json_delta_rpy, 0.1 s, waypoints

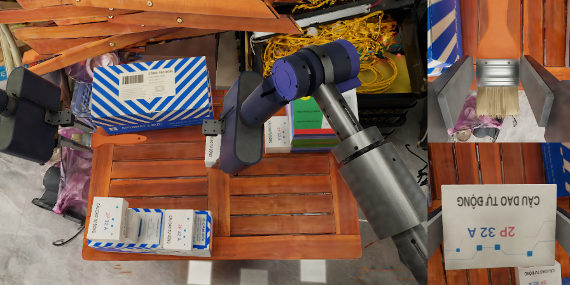R 561 -30 134, 5 35 -93, 100 -1 5, 78. L 564 248 132, 4 -46 -89, -100 -10 0, 36. Camera 270 -94 884, 37 9 -93, 8 -99 -7

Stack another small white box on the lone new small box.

{"right": {"position": {"x": -108.4, "y": 46.2, "z": 38.4}, "rotation": {"roll": -0.7, "pitch": 0.3, "yaw": 0.1}, "grip": 0.41}, "left": {"position": {"x": 0.1, "y": -0.1, "z": -0.1}, "rotation": {"roll": 0.0, "pitch": 0.2, "yaw": -0.1}, "grip": 0.00}}
